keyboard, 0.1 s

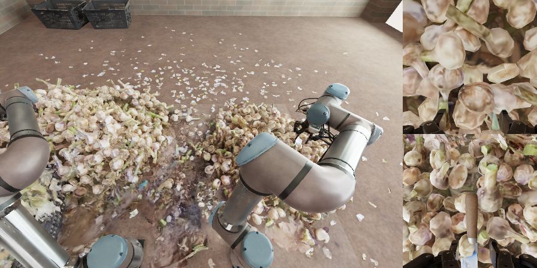R 533 727 554, 0 100 -1, -83 0 56, 45. L -917 677 684, -4 88 48, -97 8 -23, 74. Camera 964, 1 78 63, 100 -1 0

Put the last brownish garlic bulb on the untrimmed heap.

R> x1 L> r3 x1
